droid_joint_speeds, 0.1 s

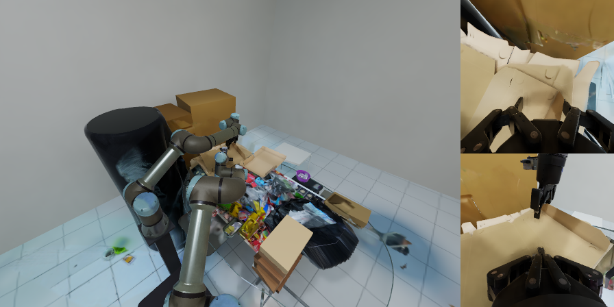R joints 129 -28 59 -172 -92 -178, 676 416 84, 62 48 -62, 60 -80 0, 0. L joints 94 -30 33 -92 -84 89, 839 523 82, -3 10 -99, 99 10 -2, 84. Camera -87 -413 933, 57 59 -57, 72 -70 0

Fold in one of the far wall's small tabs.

[0.00, 0.00, -0.01, 0.02, 0.00, 0.00, 1.00, 0.00, -0.04, 0.08, -0.04, 0.02, -0.40, 0.04]
